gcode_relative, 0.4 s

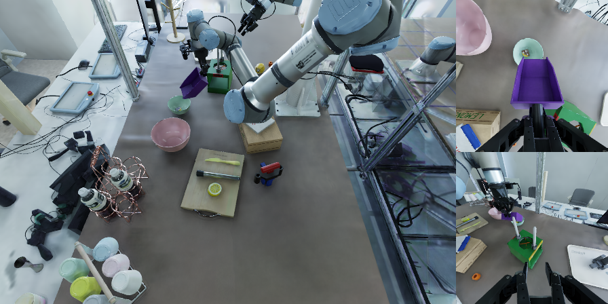R 340 -287 291, 63 33 -71, 46 -89 -1, 42. L 543 14 217, -5 -8 -100, 32 -95 6, 23. Camera 397 1114 1000, 1 -59 -81, -100 -2 1

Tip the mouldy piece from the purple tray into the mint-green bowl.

T1 G91 G1 X0.0 Y0.0 Z0.0 A0.0 B0.0 C0.0 S42.3
T2 G91 G1 X-8.3 Y41.9 Z-10.6 A-3.1 B-12.6 C-24.8 S0.0
